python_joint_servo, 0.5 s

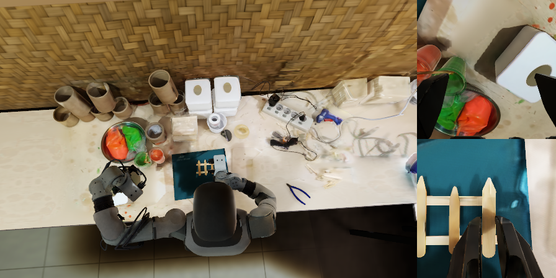R joints -40 -21 49 -16 92 31 -81, 241 -28 23, 52 2 -85, 3 -100 0, 11. L joints -86 117 -77 12 -16 -66 -88, 163 333 193, -1 0 -100, -67 74 0, 81. Camera 45 23 1089, 30 0 -95, -3 -100 -1
right.servo_j([-0.702, -0.365, 0.864, -0.276, 1.603, 0.547, -1.420])
right.gripper.move(0.011)
left.servo_j([-1.493, 2.050, -1.350, 0.201, -0.273, -1.148, -1.536])
left.gripper.move(0.081)

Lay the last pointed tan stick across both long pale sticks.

right.servo_j([-0.694, -0.371, 0.871, -0.266, 1.589, 0.545, -1.395])
right.gripper.move(0.000)
left.gripper.move(0.082)
